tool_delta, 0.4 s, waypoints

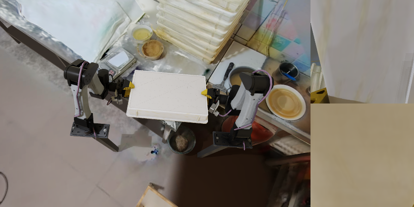R 284 951 440, -98 6 20, -3 -99 14, 58. L -125 944 477, 99 7 -12, -9 99 -12, 59. Camera 1003, 1 92 38, 100 -1 0

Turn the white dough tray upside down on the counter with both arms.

R505482501500505488494 L490497500500494512494
